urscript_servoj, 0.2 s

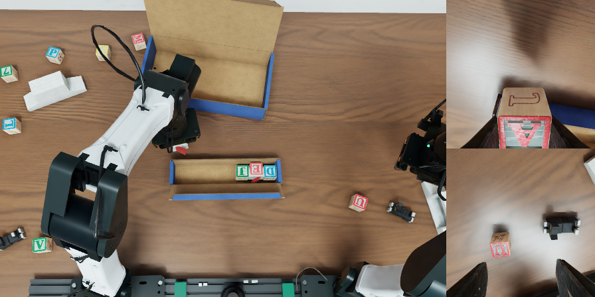R joints -26 92 73 -72 -1 -1, 247 -372 154, 0 0 -100, -44 -90 0, 50. L joints -22 109 82 -62 1 -34, 334 125 89, 0 -2 -100, 24 -97 2, 35. Camera 40 41 903, 32 -2 -95, 0 -100 2
servoj([-0.4585, 1.5979, 1.2787, -1.2585, -0.0200, -0.0240]) # right
rq_move(120) # right
servoj([-0.3775, 1.9052, 1.4325, -1.0790, 0.0099, -0.5878]) # left
rq_move(161) # left

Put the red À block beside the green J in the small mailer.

rq_move(118) # right
servoj([-0.5974, 1.9008, 1.5063, -1.1289, -0.0085, -0.6884]) # left
rq_move(191) # left
